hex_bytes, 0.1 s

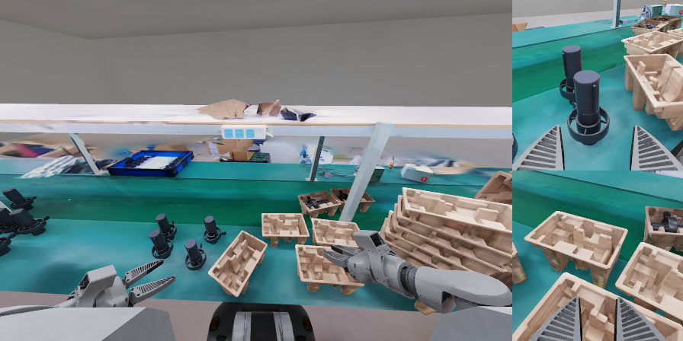R 277 538 327, -29 67 68, 92 0 39, 39. L -323 573 273, 53 50 69, 79 0 -61, 79. Base. Head 0 30. Camera 729, 0 50 86, 100 0 0

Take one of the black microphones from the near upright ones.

800800800800800800ADC80080080080080080056483B805800800800
